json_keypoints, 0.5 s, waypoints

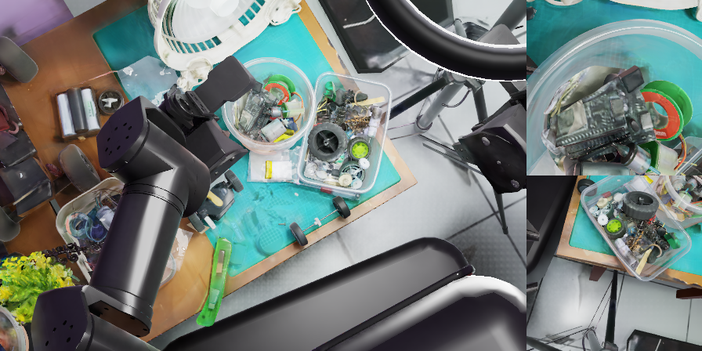R 239 -311 160, 22 27 -94, 20 -95 -22, 33. L 463 -29 17, 5 -38 -93, -99 -12 -1, 19. Camera 168 58 1246, 16 -9 -98, -51 -86 0
{"right": {"points": [212.3, -343.2, 272.4, 233.4, -286.2, 165.6, 244.1, -336.5, 153.9]}, "left": {"points": [456.5, 16.0, 127.6, 443.5, -31.4, 16.5, 482.1, -26.8, 16.8]}}

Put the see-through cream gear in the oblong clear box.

{"right": {"points": [212.2, -342.8, 272.4, 233.3, -285.8, 165.6, 244.0, -336.6, 153.9]}, "left": {"points": [454.9, 27.8, 147.4, 449.7, -17.8, 36.1, 469.6, -16.5, 36.4]}}
